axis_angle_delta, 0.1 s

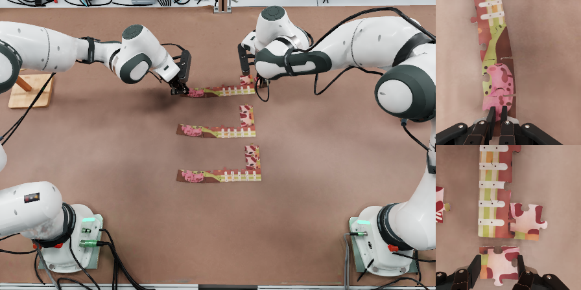R 574 -148 36, 0 -1 -100, 99 15 0, 51. L 540 158 16, -3 -37 -93, -100 9 0, 12. Camera -87 6 1038, 35 2 -94, 1 -100 -2

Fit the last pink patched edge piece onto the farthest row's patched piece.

right position: 3.0 2.2 -0.2; rotation: 0.02 0.02 1.00 28.0; gripper: 4.0
left position: -0.2 0.2 -0.4; rotation: 0.93 -0.02 -0.38 0.4; gripper: 1.2
